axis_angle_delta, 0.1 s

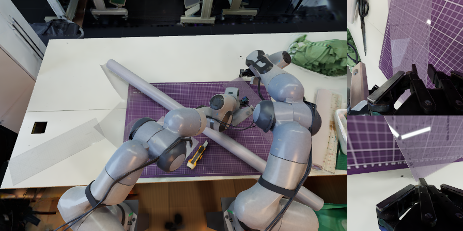R 809 -433 22, 36 33 -87, -11 94 31, 0. L 555 -385 58, 32 -62 -72, -33 64 -70, 28. Camera 8 32 1056, 45 -1 -89, -3 -100 0

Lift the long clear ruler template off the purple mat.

right position: 1.1 0.6 -3.1; rotation: -0.74 0.50 0.45 0.6
left position: 0.0 0.0 0.0; rotation: 0.79 0.52 0.33 0.1; gripper: 2.8
